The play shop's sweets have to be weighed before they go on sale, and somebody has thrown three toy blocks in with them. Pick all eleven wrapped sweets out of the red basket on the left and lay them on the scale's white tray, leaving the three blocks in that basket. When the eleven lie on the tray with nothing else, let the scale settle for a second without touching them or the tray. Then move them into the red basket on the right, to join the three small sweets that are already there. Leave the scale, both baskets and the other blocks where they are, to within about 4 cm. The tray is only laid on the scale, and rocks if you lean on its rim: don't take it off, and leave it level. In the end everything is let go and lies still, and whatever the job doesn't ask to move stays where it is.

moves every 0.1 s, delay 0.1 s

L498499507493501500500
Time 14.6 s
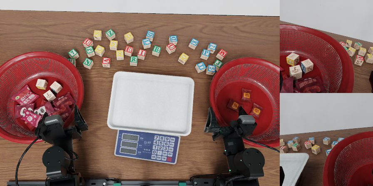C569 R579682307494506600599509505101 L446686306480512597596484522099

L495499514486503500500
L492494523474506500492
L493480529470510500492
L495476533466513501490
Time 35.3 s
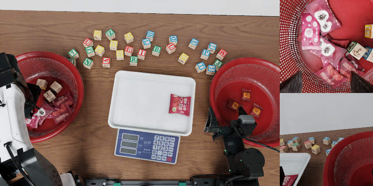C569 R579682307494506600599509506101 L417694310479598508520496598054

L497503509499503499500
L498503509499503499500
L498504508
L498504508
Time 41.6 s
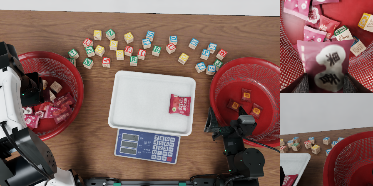C569 R579682307494506600599509506101 L426694318504600506489494599038

L523473517503559503500
L524476516504558504500
L525479517505558504500
L526481515505557504500
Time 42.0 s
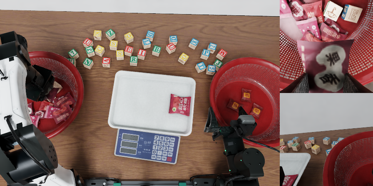C569 R579682307494506600599509506101 L434689320507600501543496590038

L526483515504557505500
L527484514505557505500
L528484514505557506500
L530484513505556506500
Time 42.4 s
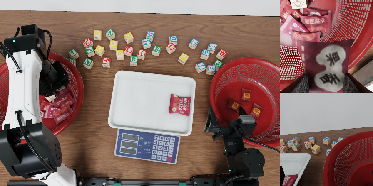C569 R579682307494506600599509506101 L445687322507600497584495554038

L531484514506555507500
L525485513506544506500
L519485512506534505500
L508486511505521504500
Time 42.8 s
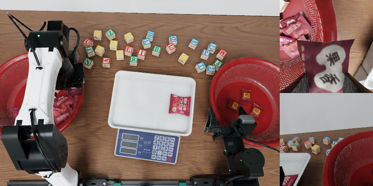C569 R579682307494506600599509506101 L456686324503600496600497507038

L502487510505512503500
L499488509505507503500
L499488508505505503500
L499488508505504503500
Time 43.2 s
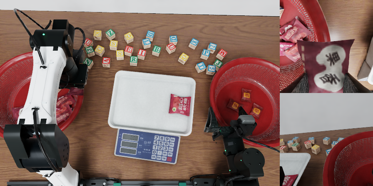C569 R579682307494506600599509506101 L457685324502600496600497496038

L499488508505504503500
L500490507504503502500
L500493504503502501500
L500496502
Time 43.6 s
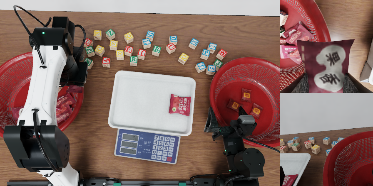C569 R579682307494506600599509506101 L457683326500600499600500493038

hold
hold
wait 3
L508499500
L516500501
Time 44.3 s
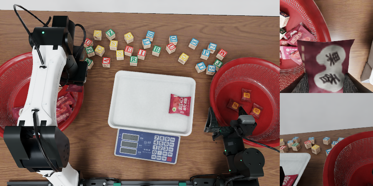C569 R579682307494506600599509506101 L457682326500600500600500492039

L537501503502499500500
L552503504
L567505505503497500500
L573507509504495499500
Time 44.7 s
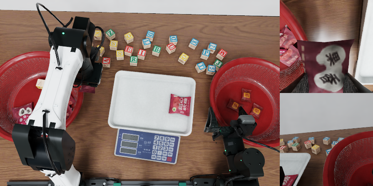C569 R579682307494506600599509506101 L470682326500600501599500487039

L575510510503494500500
L575511510503493500500
L575511511503492500500
L575511511504492500500
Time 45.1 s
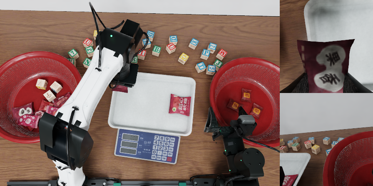C569 R579682307494506600599509506101 L497683328500600505599500484039

L573517510503492500500
L570523508502493501500
L553535507502493501500
L539544506501493502500
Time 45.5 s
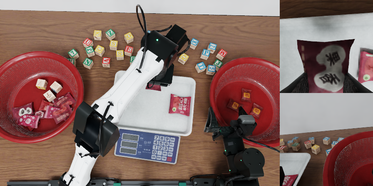C569 R579682307494506600599509506101 L524687331502599510599500484039

L518545505500494502500
L504546503499494503500
L495540500498495504500
L492532498497496504500
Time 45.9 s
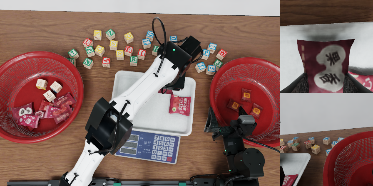C569 R579682307494506600599509506101 L533698332503599513599499486039

L493521499498497503500
L493516499498497502500
L494513500498497502514
L494511500498498502513
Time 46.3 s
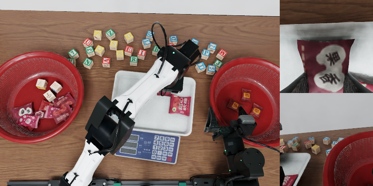C569 R579682307494506600599509506101 L533702332502599512599500487041

L495510500499498502508
L495510499499498502500
L495510499499498502500
L496506500
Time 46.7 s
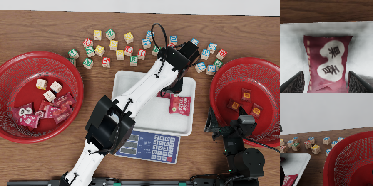C569 R579682307494506600599509506101 L532704332501599511599501488050

L498503501
L498502501
L498502501
L499502501
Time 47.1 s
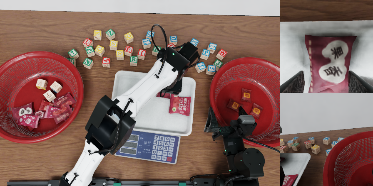C569 R579682307494506600599509506101 L532704332500599511599501489050

hold
L499493501
L498485501
L484467497500495500500
L472451495501489499500
L449452490504481498500
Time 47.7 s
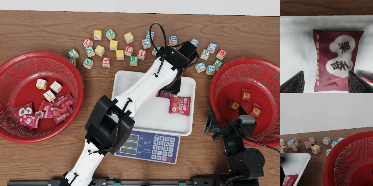C569 R579682307494506600599509506101 L528703330496600507600504491050

L434452487508476496500
L421464479508472498500
L418479478507469499500
L418490476505467501505
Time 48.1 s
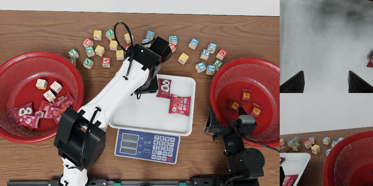C569 R579682307494506600599509506101 L505693325494599509598504517050

L418493476504465501505
L419491477505464501500
L420491477506463501500
L420492477506464501500
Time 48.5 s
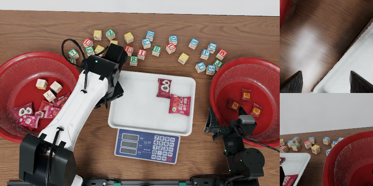C569 R579682307494506600599509506101 L476693316488599507584506554054

L420494477506465502500
L419495477505467502505
L420496478505469502505
L421498482504472502500
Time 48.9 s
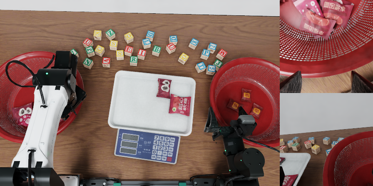C569 R579682307494506600599509506101 L448693309484599505553505584057

L422500486503476503500
L433502491502483502500
L443504496501488502500
L461501501501495501500
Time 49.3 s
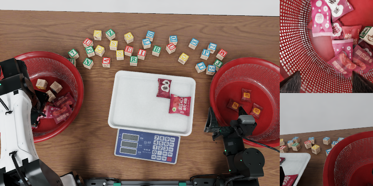C569 R579682307494506600599509506101 L422695303481598501523503597058

L472494506502498502500
L485490508503502502500
L491489509504502502500
L495490508503503502500
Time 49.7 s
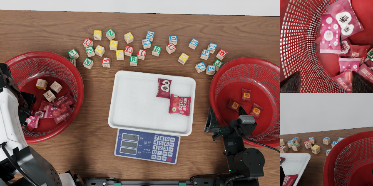C569 R579682307494506600599509506101 L414697302481598499517504598058

L496490508503502502500
L496490508503502502500
L496490508503502502500
L497492506503502501500
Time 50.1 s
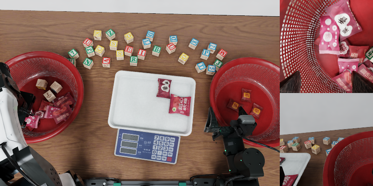C569 R579682307494506600599509506101 L413696303480598500518504598058

L499495503
L500497502
L500498501
hold
